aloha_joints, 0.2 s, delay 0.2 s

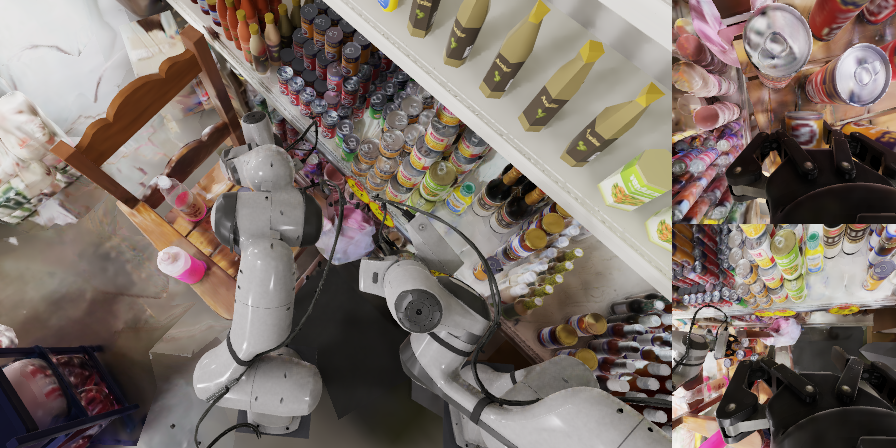R joints 38 -37 15 -157 -20 137 -71, 302 7 427, 48 -1 -88, -63 -70 -33, 89. L joints -3 57 15 -91 -21 131 -22, 594 383 24, -24 -8 -97, -67 73 11, 56. Camera 72 133 1335, 30 2 -95, 8 -100 0
[-0.059, 0.991, 0.269, -1.596, -0.363, 2.278, -0.381, 0.63, 0.664, -0.647, 0.262, -2.742, -0.356, 2.388, -1.241, 1.00]

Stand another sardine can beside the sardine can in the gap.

[-0.072, 0.938, 0.283, -1.623, -0.352, 2.243, -0.388, 0.18, 0.681, -0.569, 0.247, -2.706, -0.345, 2.460, -1.292, 1.00]
